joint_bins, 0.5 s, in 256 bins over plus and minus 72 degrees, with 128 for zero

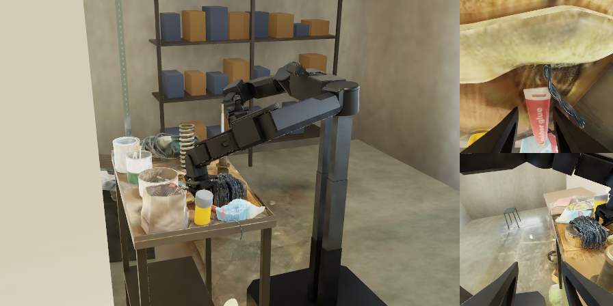R joints -49 60 67 -121 -76 30 15, 278 -67 190, -1 98 -20, 99 -2 -16, 49. L joints 85 -20 -118 48 87 -44 -74, 540 221 16, -14 23 -96, -95 -30 7, 38. Camera 975 1695 767, -31 -89 -34, -94 33 0

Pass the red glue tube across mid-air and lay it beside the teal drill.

128 128 128 128 128 128 128 127 128 128 128 128 128 128 128 16
